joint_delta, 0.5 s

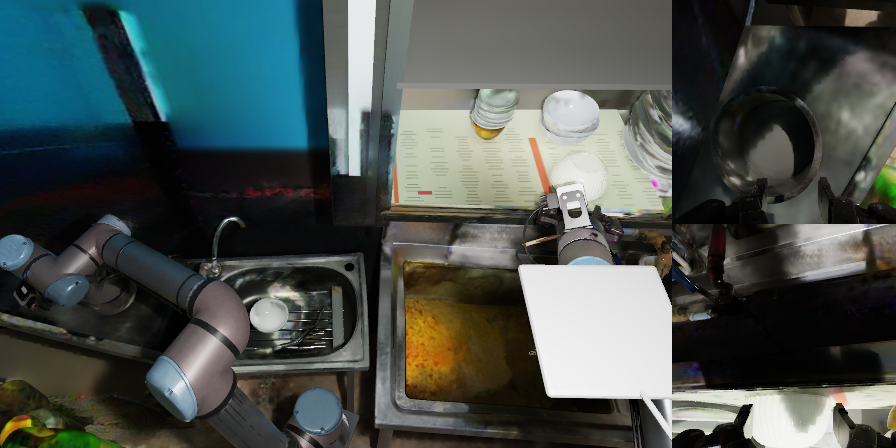R joints 111 -112 91 -132 -108 10, 425 -90 573, 91 0 -42, 0 100 0, 67. L joints 170 -66 70 -105 -102 -45, 47 1024 187, 23 16 -96, -79 -55 -28, 44. Camera -303 106 1340, 55 24 -80, 37 -93 -2

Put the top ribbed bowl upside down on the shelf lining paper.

R692480557592432587469 L500500500500500500501
